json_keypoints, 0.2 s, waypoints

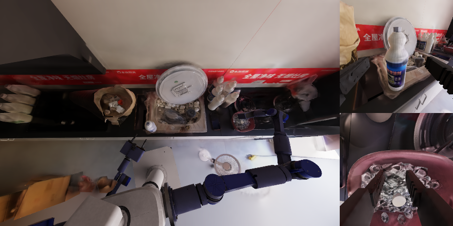R 385 -933 104, 22 0 -98, 1 -100 0, 28. L 390 -56 210, 74 -68 -5, -68 -74 1, 77. Base. Head -28 47. Camera 280 -252 1050, 28 -7 -96, -24 -97 0
{"right": {"points": [359.5, -933.3, 220.9, 385.0, -909.0, 103.7, 385.7, -957.3, 103.8]}, "left": {"points": [302.1, 24.6, 215.4, 357.6, -92.3, 210.3, 423.3, -20.6, 209.1]}, "base": [0.0, 0.0, 0.000], "head": [-0.486, 0.819]}

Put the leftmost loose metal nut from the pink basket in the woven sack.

{"right": {"points": [363.4, -934.0, 194.6, 389.5, -911.1, 77.4, 389.2, -957.9, 77.6]}, "left": {"points": [302.3, 24.8, 215.1, 357.4, -92.5, 210.2, 423.7, -20.2, 208.7]}}
